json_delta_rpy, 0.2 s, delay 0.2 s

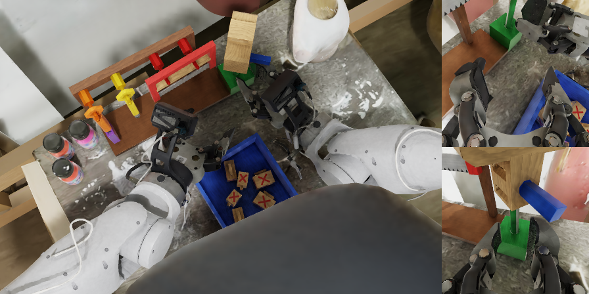R 478 -167 71, 91 41 -7, 41 -91 0, 34. L 411 -69 82, 56 -73 -40, -72 -67 21, 68. Camera 181 7 1022, 19 -8 -98, -38 -92 0

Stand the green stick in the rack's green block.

{"right": {"position": {"x": -8.6, "y": -3.6, "z": 0.5}}, "left": {"grip": 0.57}}
